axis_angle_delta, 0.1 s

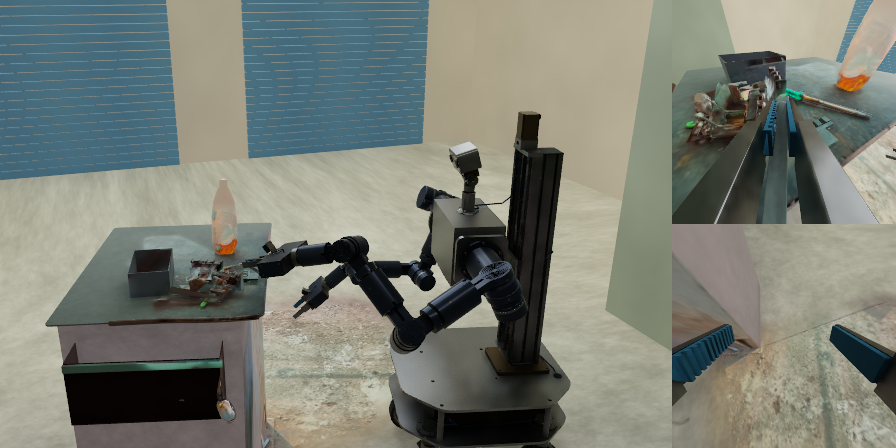R 640 -417 -450, 75 0 -66, -4 -100 -4, 92. L 783 300 76, 84 -46 -29, -48 -88 0, 9. Base. Camera 675 2027 820, -8 -94 -34, -100 8 0

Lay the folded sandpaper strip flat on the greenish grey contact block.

right position: 0.0 0.0 0.0; rotation: 0.20 0.96 -0.17 0.1
left position: -1.5 -5.6 0.0; rotation: 0.01 -0.04 -1.00 6.0; gripper: 0.0
base: 0.0 0.0 -0.4
